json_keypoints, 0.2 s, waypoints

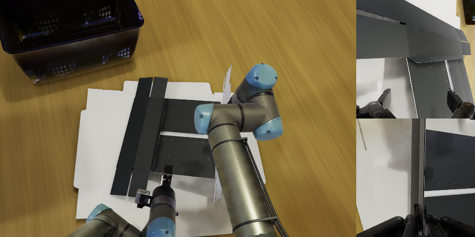R 540 -355 235, 1 3 -100, 22 97 3, 4. L 394 -146 112, 71 -17 -69, 67 -15 73, 85. Camera 136 -5 1114, 43 -18 -88, -8 -98 16
{"right": {"points": [539.4, -359.3, 354.8, 537.9, -366.9, 234.5, 543.1, -344.0, 235.2]}, "left": {"points": [309.0, -125.9, 194.5, 429.1, -153.9, 150.3, 358.7, -137.9, 73.9]}}

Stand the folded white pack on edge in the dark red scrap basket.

{"right": {"points": [539.7, -358.1, 359.1, 539.0, -364.1, 238.9, 543.4, -344.6, 239.5]}, "left": {"points": [307.2, -125.3, 190.0, 427.5, -153.3, 146.6, 357.9, -137.2, 69.8]}}
